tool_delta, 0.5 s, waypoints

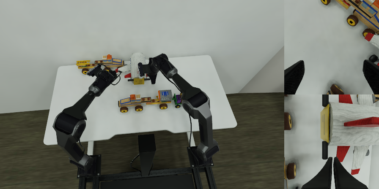R 35 816 604, -20 93 32, -8 -34 94, 2. L -225 801 545, -25 84 48, 73 -17 67, 93. Camera 1007, -1 87 50, 100 1 0

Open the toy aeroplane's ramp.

R500501500500500500499 L499502497498499500501
